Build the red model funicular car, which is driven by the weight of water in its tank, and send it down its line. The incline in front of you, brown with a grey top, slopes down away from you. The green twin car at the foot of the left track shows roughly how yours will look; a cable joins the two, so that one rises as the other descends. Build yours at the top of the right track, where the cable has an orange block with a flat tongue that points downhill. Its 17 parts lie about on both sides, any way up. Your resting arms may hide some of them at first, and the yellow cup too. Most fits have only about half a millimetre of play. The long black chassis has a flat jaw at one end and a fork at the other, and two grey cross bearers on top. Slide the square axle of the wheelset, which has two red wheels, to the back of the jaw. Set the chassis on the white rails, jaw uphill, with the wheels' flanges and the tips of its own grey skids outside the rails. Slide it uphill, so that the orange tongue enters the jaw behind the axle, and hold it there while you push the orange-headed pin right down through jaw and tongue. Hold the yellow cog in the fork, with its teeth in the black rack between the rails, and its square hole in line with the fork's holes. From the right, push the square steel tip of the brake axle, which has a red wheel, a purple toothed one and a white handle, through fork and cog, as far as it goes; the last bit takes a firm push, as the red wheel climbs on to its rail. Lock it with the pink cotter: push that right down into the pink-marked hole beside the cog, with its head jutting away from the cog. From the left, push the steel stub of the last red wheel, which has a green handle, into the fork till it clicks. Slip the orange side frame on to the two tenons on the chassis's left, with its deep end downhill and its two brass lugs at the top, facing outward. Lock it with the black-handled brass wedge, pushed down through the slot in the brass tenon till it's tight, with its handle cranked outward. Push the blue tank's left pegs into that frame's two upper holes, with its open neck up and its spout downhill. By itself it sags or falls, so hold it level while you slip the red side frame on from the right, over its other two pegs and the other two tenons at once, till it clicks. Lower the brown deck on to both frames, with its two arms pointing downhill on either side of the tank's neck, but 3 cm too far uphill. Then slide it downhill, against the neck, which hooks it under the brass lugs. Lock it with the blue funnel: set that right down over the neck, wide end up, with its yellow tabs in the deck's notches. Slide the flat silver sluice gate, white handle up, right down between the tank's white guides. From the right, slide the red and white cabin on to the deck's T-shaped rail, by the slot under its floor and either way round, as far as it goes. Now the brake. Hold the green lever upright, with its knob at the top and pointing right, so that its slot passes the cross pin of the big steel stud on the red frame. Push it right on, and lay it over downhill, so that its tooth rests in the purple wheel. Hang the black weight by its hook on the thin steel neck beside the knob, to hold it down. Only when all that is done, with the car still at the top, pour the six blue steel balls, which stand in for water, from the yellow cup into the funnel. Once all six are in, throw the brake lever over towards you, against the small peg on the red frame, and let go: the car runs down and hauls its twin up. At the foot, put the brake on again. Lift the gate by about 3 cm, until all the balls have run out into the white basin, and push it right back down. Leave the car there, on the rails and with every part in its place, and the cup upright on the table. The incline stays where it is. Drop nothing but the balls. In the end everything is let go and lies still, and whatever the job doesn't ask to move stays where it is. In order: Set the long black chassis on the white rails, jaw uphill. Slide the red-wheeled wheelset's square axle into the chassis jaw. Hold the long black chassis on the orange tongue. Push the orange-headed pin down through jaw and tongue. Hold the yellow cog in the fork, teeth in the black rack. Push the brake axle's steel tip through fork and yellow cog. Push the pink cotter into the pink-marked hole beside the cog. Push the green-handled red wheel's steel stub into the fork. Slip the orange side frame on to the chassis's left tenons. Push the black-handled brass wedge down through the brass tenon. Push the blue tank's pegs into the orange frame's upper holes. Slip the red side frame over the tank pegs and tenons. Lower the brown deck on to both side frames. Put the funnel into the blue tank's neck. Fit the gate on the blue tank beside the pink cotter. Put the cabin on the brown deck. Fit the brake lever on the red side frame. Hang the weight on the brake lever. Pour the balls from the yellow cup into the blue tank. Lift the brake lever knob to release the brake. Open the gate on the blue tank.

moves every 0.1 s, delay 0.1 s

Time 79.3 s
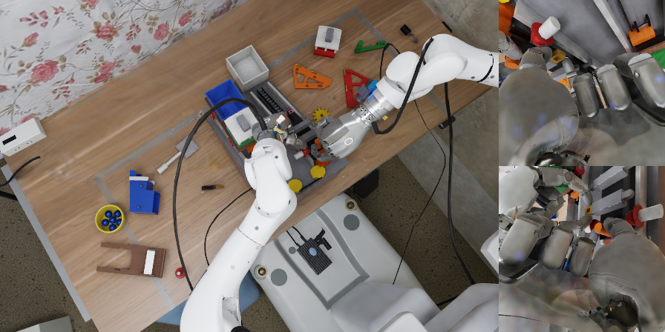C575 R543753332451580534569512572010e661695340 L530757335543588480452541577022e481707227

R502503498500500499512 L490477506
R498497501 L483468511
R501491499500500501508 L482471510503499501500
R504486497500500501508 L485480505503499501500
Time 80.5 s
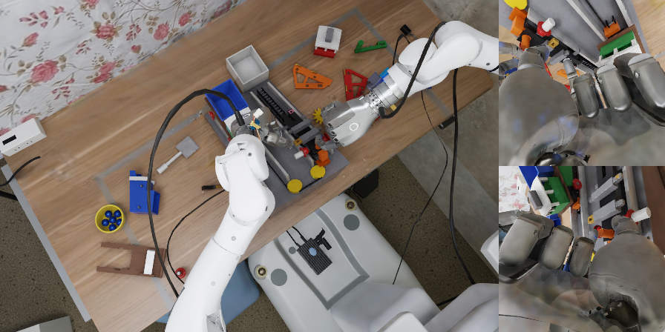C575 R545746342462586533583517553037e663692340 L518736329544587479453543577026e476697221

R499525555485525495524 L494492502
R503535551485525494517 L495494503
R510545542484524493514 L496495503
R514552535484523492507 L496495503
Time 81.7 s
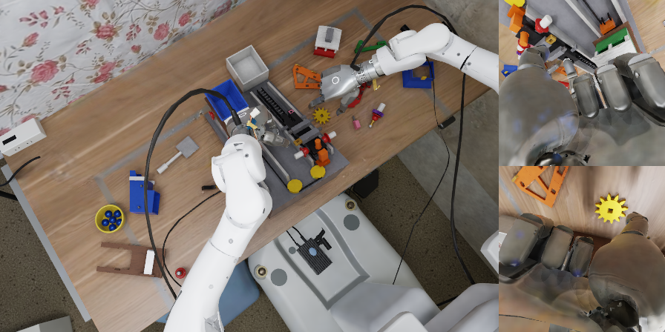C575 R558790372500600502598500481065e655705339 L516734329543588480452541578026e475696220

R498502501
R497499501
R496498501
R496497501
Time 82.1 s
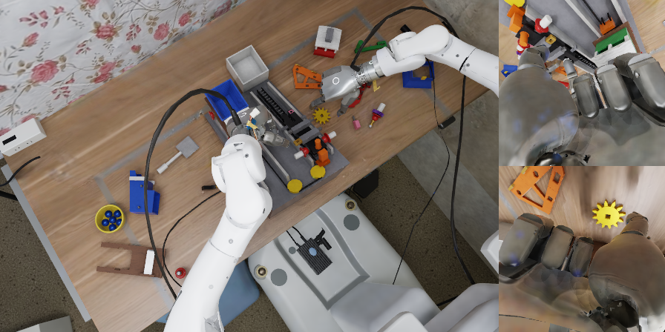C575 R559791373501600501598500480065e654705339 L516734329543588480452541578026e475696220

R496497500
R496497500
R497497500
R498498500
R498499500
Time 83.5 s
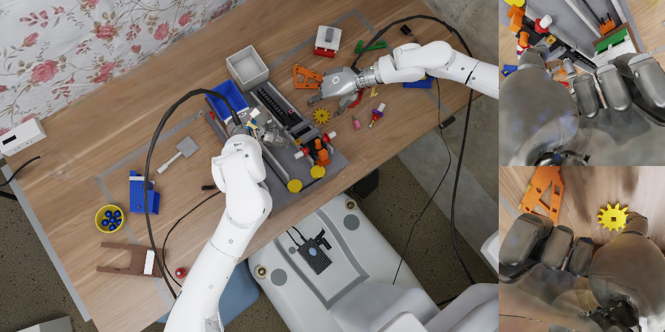C575 R557795374499600501591501458065e661708335 L516734329543588480452541578026e475696220

R502517495
R501512498
R501509499
R501508499
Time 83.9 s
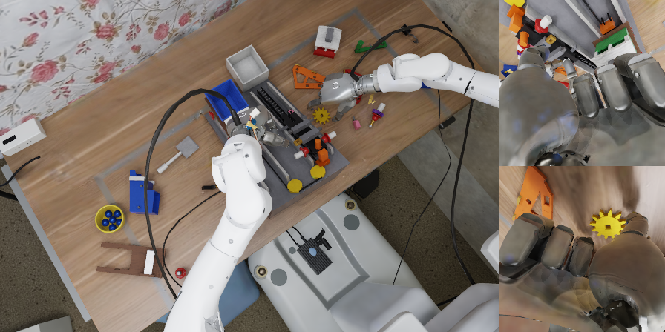C575 R558799373500600501590501456065e663710333 L516734329543588480452541578026e475696220

R501507498
R500506498500500500490
R499504498500500500490
R499504498500500500485
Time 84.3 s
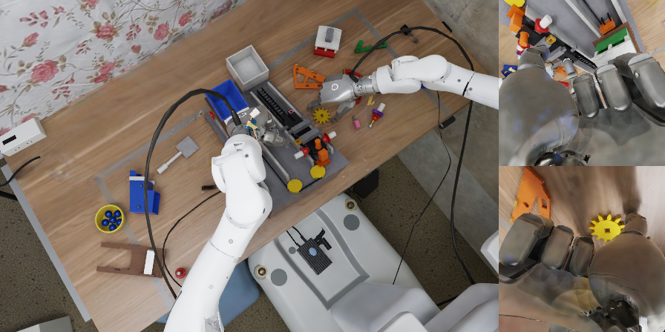C575 R558801373499600501590501456060e662711333 L516734329543588480452541578026e475696220

R499503498500500500490
R500503498500500499460
R501503498499500499460
R501503498499500499460
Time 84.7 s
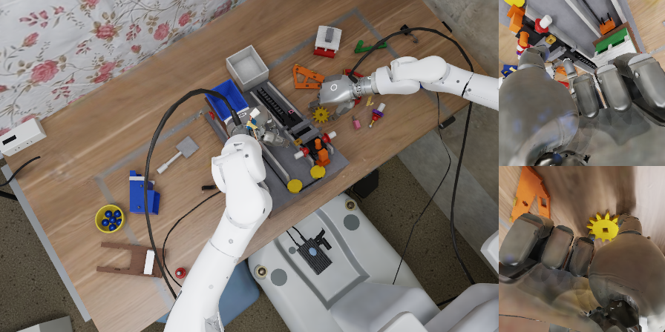C575 R557801373499600501590501456044e662711333 L516734329543588480452541578026e475696220

R501503498500500499460
R502503498500499499460
R502495498
R502486499
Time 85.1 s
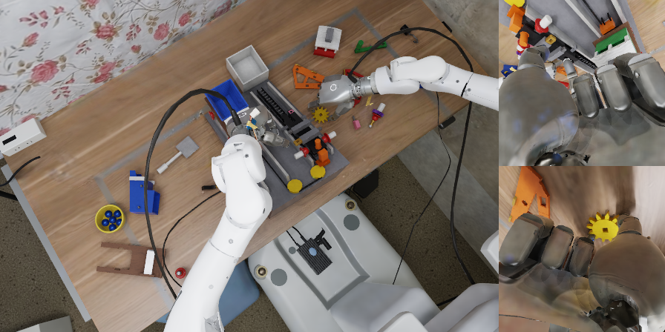C575 R557801372500600500590500456044e662710333 L516734329543588480452541578026e475696220

R501473500
R498462503
R496471504
R496486504
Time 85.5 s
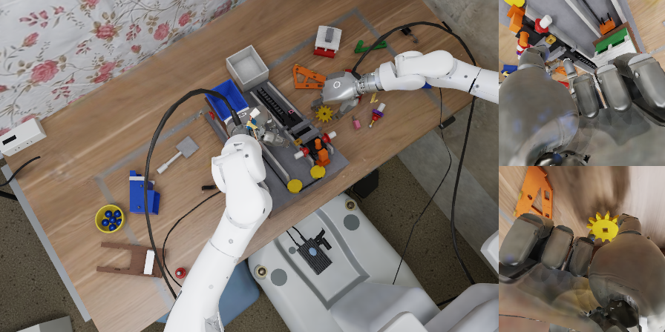C575 R558793371501600500590499456044e665707334 L516734329543588480452541578026e475696220

R498496502
R499497502
R499497502
R499497502
R499497502
R499497502
R499498501
hold
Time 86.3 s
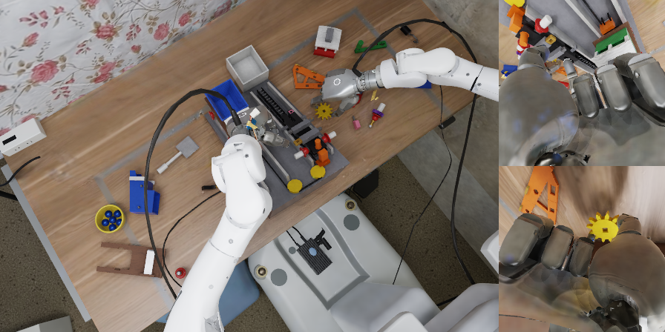C575 R558791372500600500590500456043e665706334 L516734329543588480452541578026e475696220

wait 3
R501494499498500501490 L500493500501501501500
R501487498497499503490 L501487500503502501500
R503472497493498505490 L502471500507505504500
R503460495490497508490 L503460499509507505500
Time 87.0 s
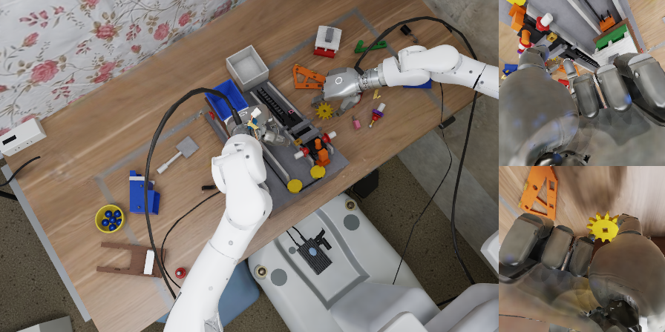C575 R558785369496600493591501458043e666704334 L517729329540590482454537581026e475695219

R502447494487495510490 L505445498513510508500
R500440490484494512490 L505436498516512510500
R493439485483494513490 L506432498520514511500
R487442481483495512490 L507434497521515512500
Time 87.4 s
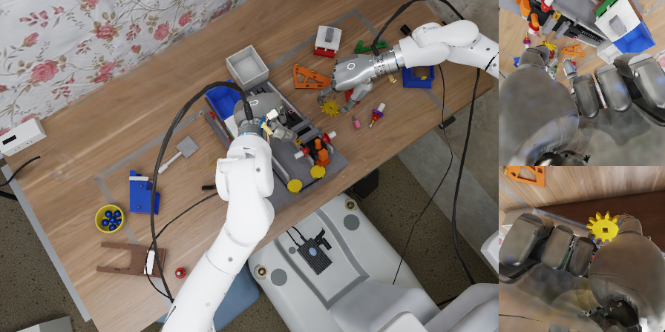C575 R558765365483595474593507464043e666701336 L519709328529596494463517592026e473690216

R479450471483494512490 L507448497522516513500e497486475
R474454466484493512490 L508460497523517513500e499490470
R471463463485494511490 L506483495522516513500
R469467464486494510490 L506501495522516513500
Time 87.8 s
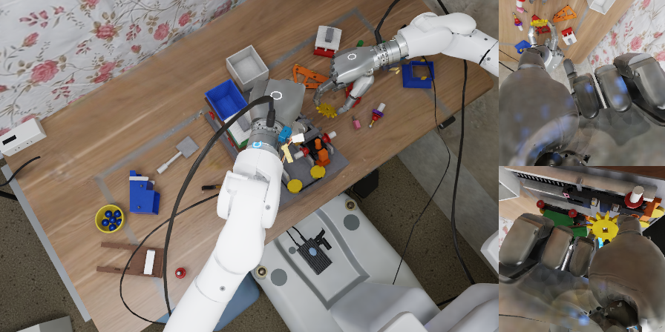C575 R549743353470581450594515468043e661701338 L522689328513597522487480597026e473686206

R471475466488495508490e485516499 L506528494520516513500
R474479469490496507490e486516498 L506544495519516512500
R480484476492497505490 L507555494515514509500e512524475
R483488480493497504490 L505556494512512507500e512530484
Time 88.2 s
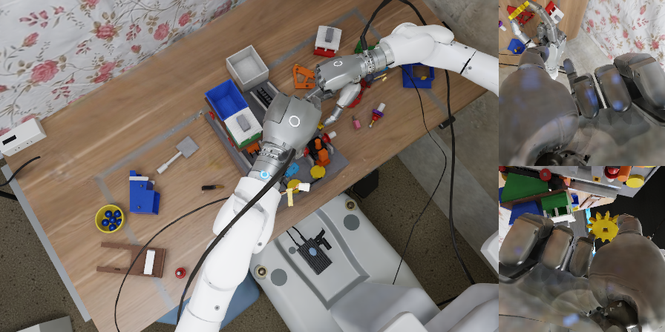C575 R537732340464567435593521471043e656706338 L525699328501584553519447583026e476690192

R489492487496498503490 L505549496510509505500
R493496491497498502490 L504542497508507503500
R496498496 L504532498506506502500
R498501497 L503527498504505502500e507521500
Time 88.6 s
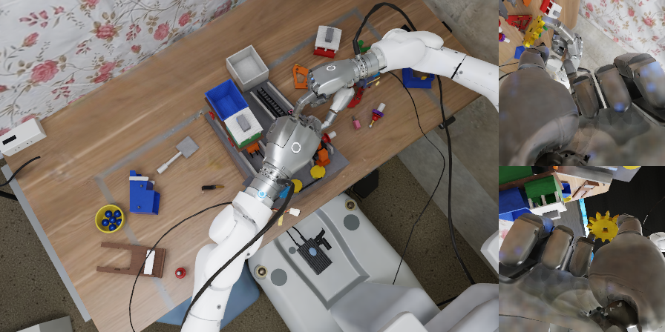C575 R534729337464563432593523472043e654708338 L527712327502577564532439572026e479697188

L502517499502503501500e507519501
L501509500501501499500
L499503501
hold
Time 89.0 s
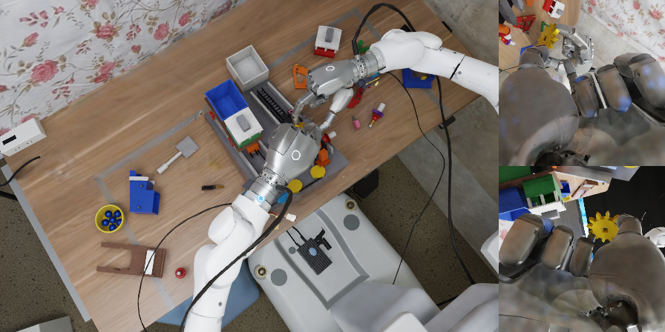C575 R534729337464563431593523472043e653708338 L528718326503575567535437569026e481703189

hold
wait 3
L501507505
L502513510499500501500
L503513510
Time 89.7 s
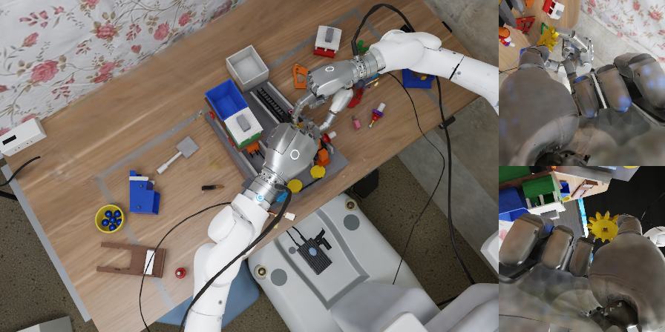C575 R534729336464563431593523472043e653709338 L528721328503575566536437569026e482705190

L502509509
L500508507
L500507506
L501505505
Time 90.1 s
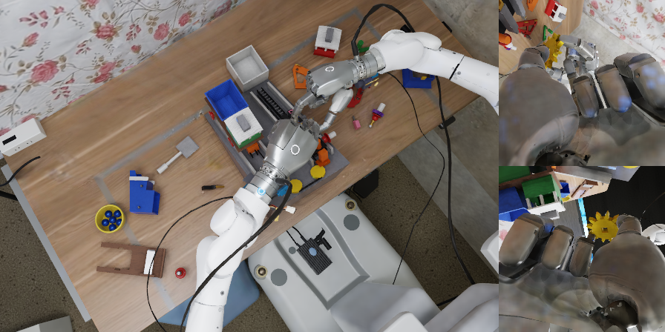C575 R534730336464563431593523472043e653709338 L528724331502575566536438570026e482708193

L501504505
L501505505
L501505504
L502503502500500500488
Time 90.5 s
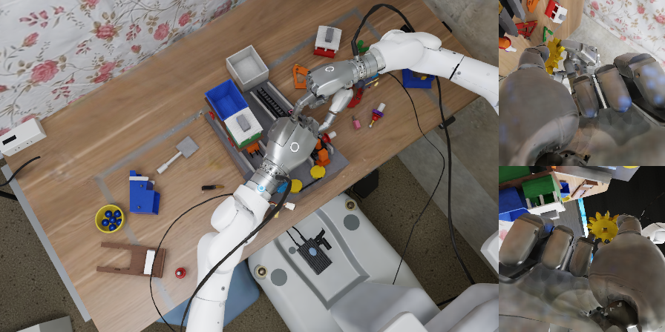C575 R534730336464563431593523472043e653709338 L528726333502575566536438570026e483710195

L502501501500500500488
L502500500500500500486
L503500500500500500493
L502500500500500500492
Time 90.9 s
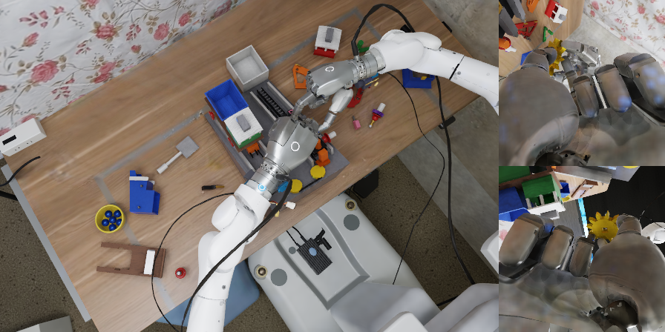C575 R534730336464563431593523472043e653709338 L528727333502575566536438569007e483710195

L502500500500500500495
hold
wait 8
R500500500500500500506
hold
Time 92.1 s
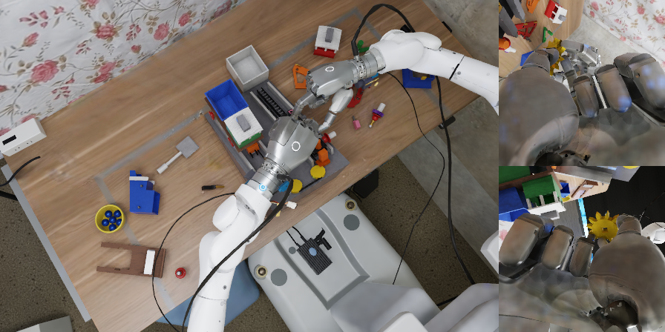C575 R534730337464563431593523472043e653709338 L528727333502575566536438570005e483710195

R500500500500500500514
R500500500500500500513
R503496504500500500517
R505492508500500500511
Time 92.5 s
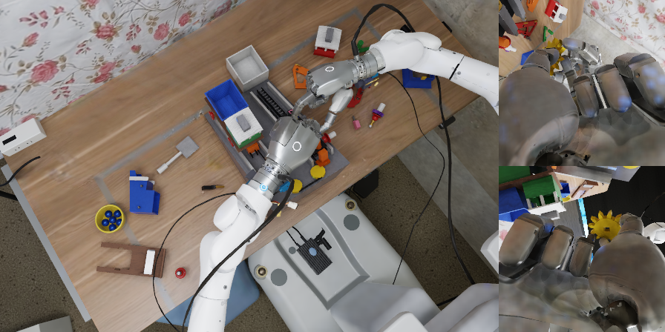C575 R534729337464563431593523472052e653708338 L529727333502575566536437569004e483711195

R509485518500500500506 L497501500
R512481524 L497500500
R507487518 L497501500
R502496508 L498500500
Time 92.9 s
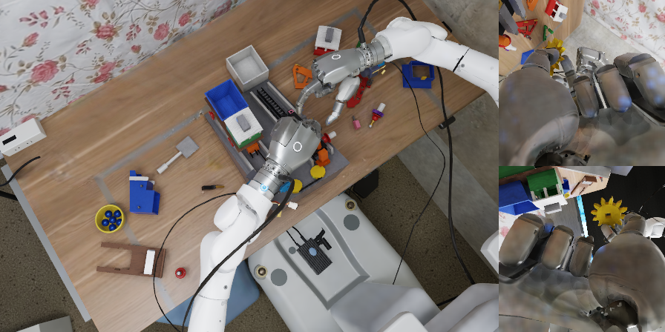C575 R537723343464562431593523472060e652706339 L529727333503575566536437569004e483711195

R501501502
R501501502
hold
hold
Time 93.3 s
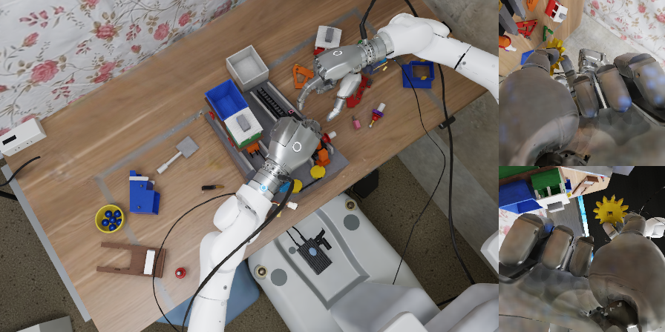C575 R537723343464563431593523472060e652705339 L529727333503575566536437569004e483710195

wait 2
R501503501501501499500e503500499
R505511502502502498500e507503497
R510522505504504497500e512507493
R515535508506506495500e516511489
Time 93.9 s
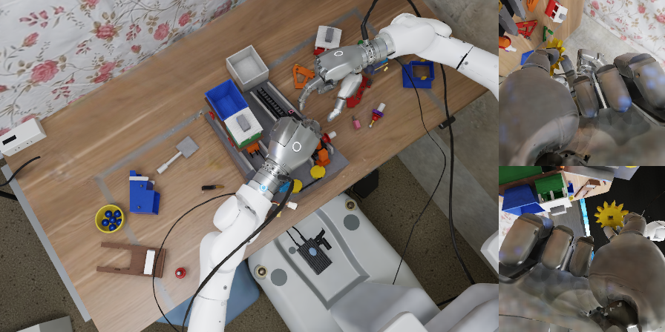C575 R539726344464565433593522471060e654706338 L529727333502575566536438569004e483710195

R521543511507507494500e521513486
R528549514509508492500e524513483
R535556518511509490500e529511480
R542558521513510489500e531509478
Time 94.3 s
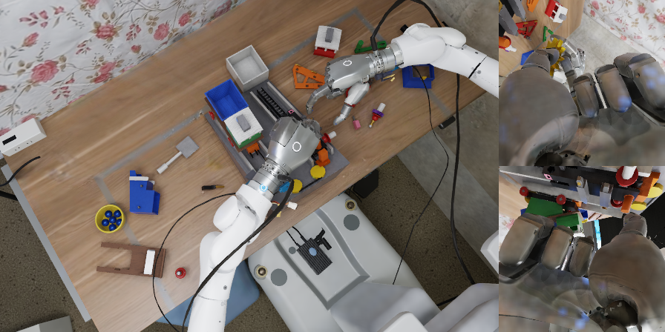C575 R548745349466577446592516465060e662710333 L529727333502575566536438569004e483710195

R549559524514510488500e533506476
R555556526515509487500e533503476
R560552528516508485500e532499477
R562545528517507485500e531495477
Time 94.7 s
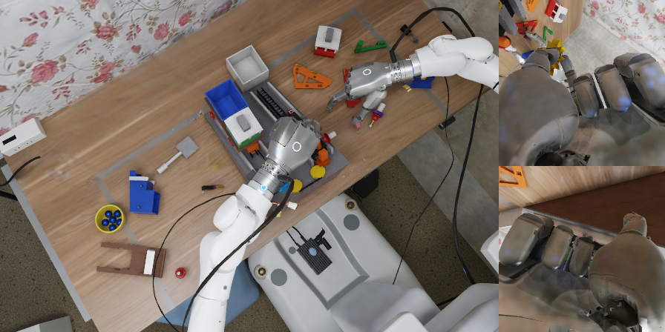C575 R570771361479594472589507456060e676711324 L529727333502575566536438569004e483710195

R561536527517506486500e528492479
R559529525516504487500e525491481
R553522522514503488500e520491485
R544515519511502489500e516491488
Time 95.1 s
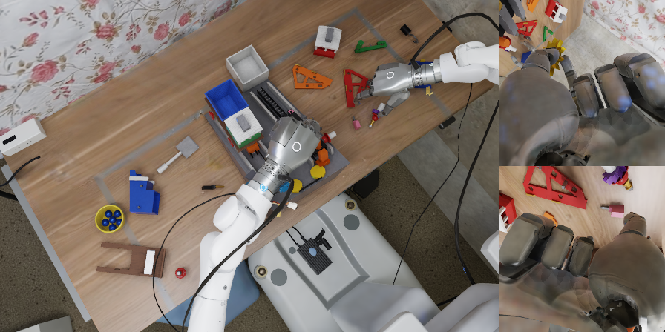C575 R594784372497600496587500451060e685709317 L529727333502575566536438569004e483710195

R532508514508501492500e511492492
R519504508505500496500e507495495
R507501503e503498497
hold
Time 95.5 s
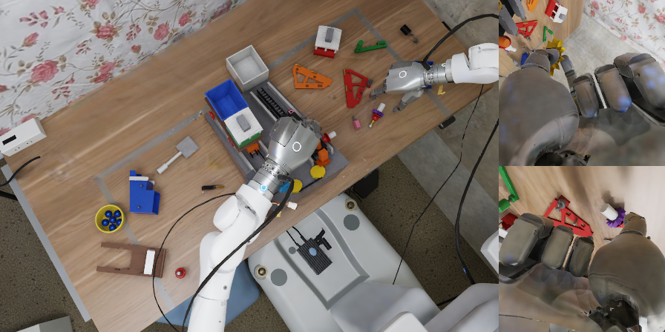C575 R602787376505600503587498450060e688707314 L529727333502575566536438569004e483710195

hold
hold
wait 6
R500500499500500500486
R500500499500500500486
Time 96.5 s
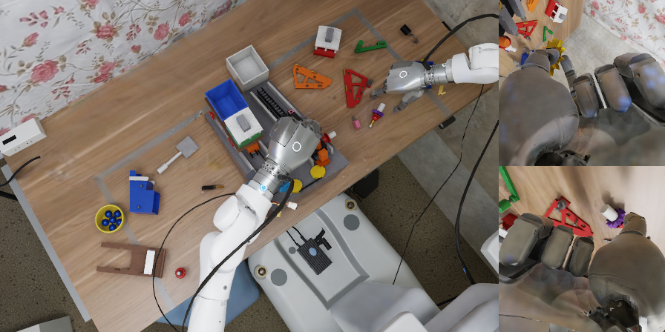C575 R602786376505600504587498451057e689707314 L529727333502575566536438569004e483710195

R501501500500500500494
hold
hold
hold
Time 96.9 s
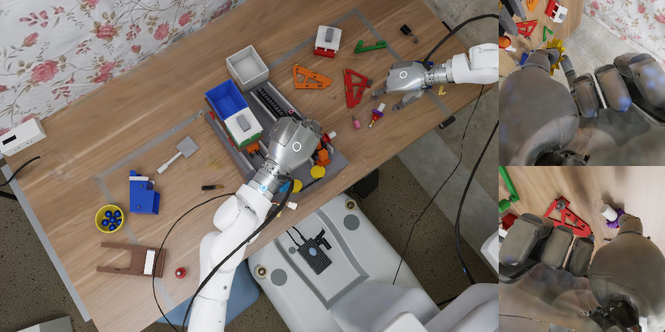C575 R603786376504600504587498451047e689707314 L529727333502575566536438569004e483710195

hold
R500500500500500500494
R500500500500500500494
hold
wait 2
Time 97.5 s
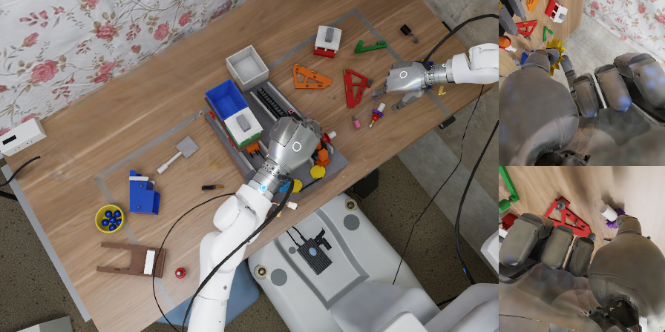C575 R603786376504600504587498451041e688707314 L529727333502575566536438569004e483710195

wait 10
R501511500501501501500
R501523500501501503500
R501525498
R501520498
R498514501
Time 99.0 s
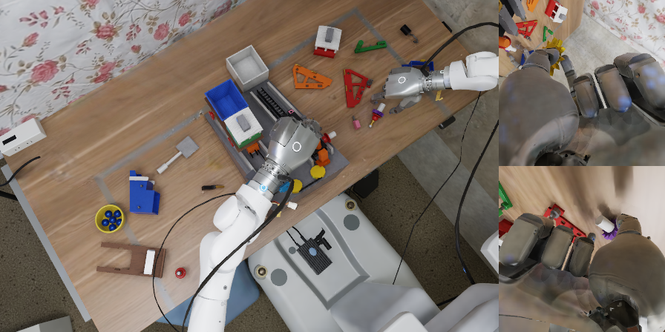C575 R603795376502600505587500450041e688711313 L529727333502575566536438569004e483710195

R499514501
R498508499500501501486
R497502499500501501486
R496500498500500500484
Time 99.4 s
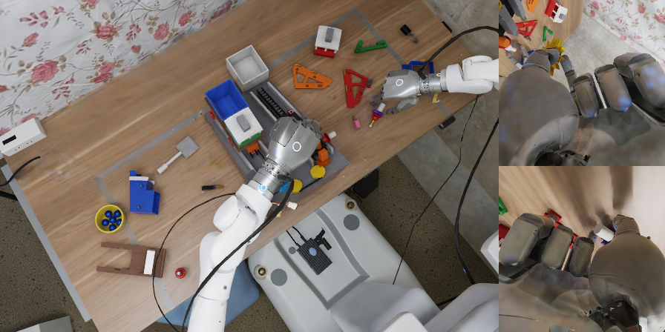C575 R603798376502600505586501449029e686712313 L529727333502575566536438569004e483710195

R497500498500500500490
R497500498500500501483
R498500499500500501486
R499500499500500500490
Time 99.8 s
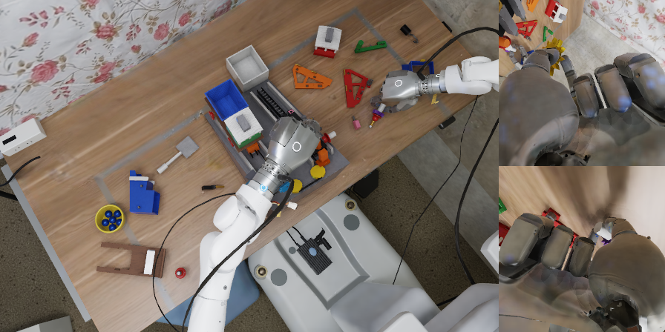C575 R603798376502600505586501450013e687713312 L529727333502575566536438569004e483710195

R499499499500500500490
R499500500500500500490
R499492500
R499483500
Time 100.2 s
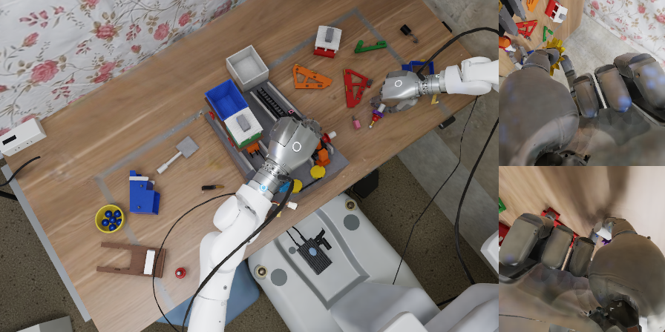C575 R602798376502600505586501450013e687712312 L529727333502575566536438569004e483710195

R500472501
R501466501
R501478501
R501493501
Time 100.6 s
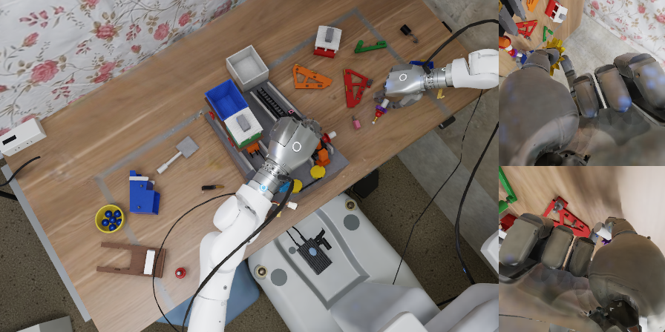C575 R602787376501600505586502450013e689708312 L529727333502575566536438569004e483710195

R501501499
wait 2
R496499500500501501490 L499504504499501502498
R491497501500503501490 L499507507498502504498
R479491503500506503490 L497515516497506510498
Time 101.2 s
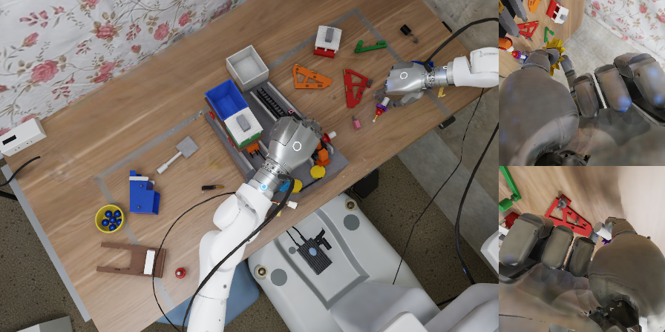C575 R601787376501600505586501448013e689708312 L529728334502576565537439570004e483711198

R469486506501508505490 L496520524496509514498
R455481506500510508490 L494526535494512519498
R446477505499512509490 L493530542493514523498
R440478500497513510490 L494529544492515523498
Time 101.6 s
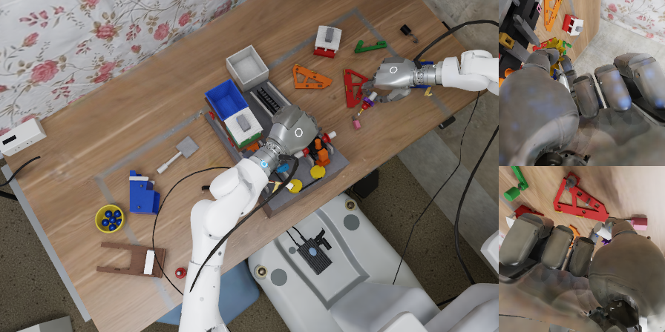C575 R589782379495600505577507437013e688713310 L527740342492580559559456568004e482710215

R438479497496514510490 L496526542493514522498
R442485491495512510490 L497521537494512519498
R445488488495510510490 L499519531495511516498
R454493486494508508490 L499515524496509513498
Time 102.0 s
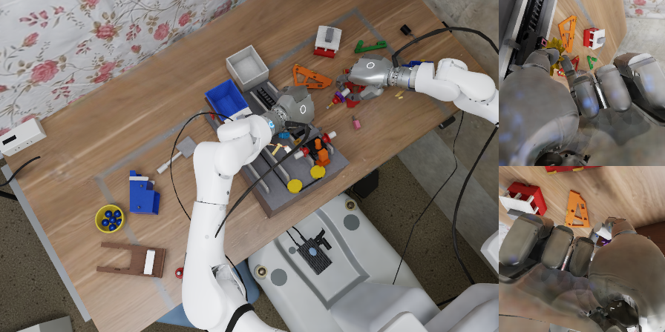C575 R567776378483599501562512423013e680724309 L524753357479582553580483558004e484703241

R460495485494506507490 L499513519496507511498
R470496488495505505490 L499508513497504507498
R475496490496504504490 L500504508498502504498
R483497494497502503490 L500502504
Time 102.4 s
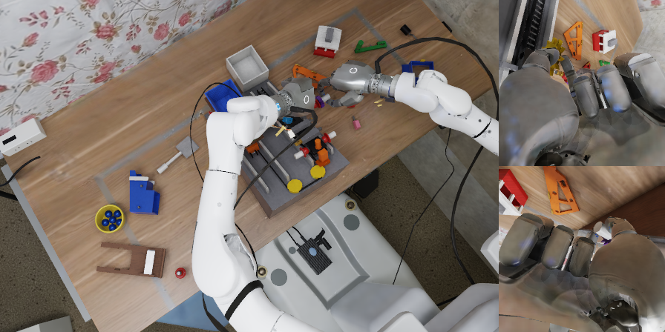C575 R552775373474597495553510416013e672732307 L524757364472581552586497552004e489696253

R489497495498501502490
R495498498
R497498499
R498498500
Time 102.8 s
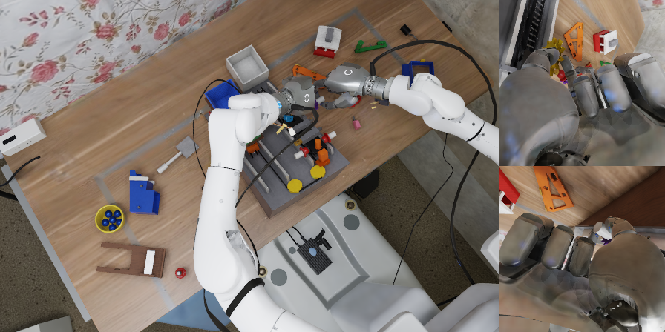C575 R550774371473596493552509415013e670734306 L524758364472581551586497551004e490695254

R498498500
R499499500
R499499500
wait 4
L500502499501501499498
L500504498501502498498
L499507497
